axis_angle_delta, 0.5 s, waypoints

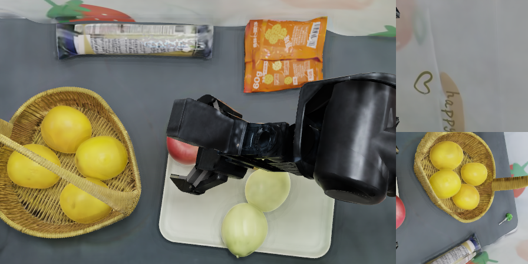R 274 25 172, 14 63 -76, 97 -25 -3, 99. L 455 330 275, 92 -27 -30, -29 -96 -2, 107. Camera 176 2 912, 16 0 -99, -1 -100 0

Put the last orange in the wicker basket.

right position: -0.2 -0.7 0.7; rotation: -0.60 -0.72 -0.35 1.7; gripper: 10.0
